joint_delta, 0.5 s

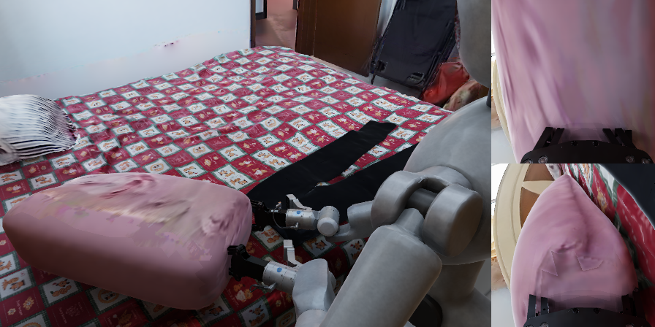R joints 22 -8 -47 -44 116 2 16, 530 166 75, 77 62 -13, -26 12 -96, 60. L joints 10 54 49 -112 35 68 24, 387 341 134, 92 36 -17, -24 16 -96, 21. Camera -188 699 880, 66 -50 -56, -60 -80 0

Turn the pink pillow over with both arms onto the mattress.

R500502497498501497494440 L500500500500500500500479
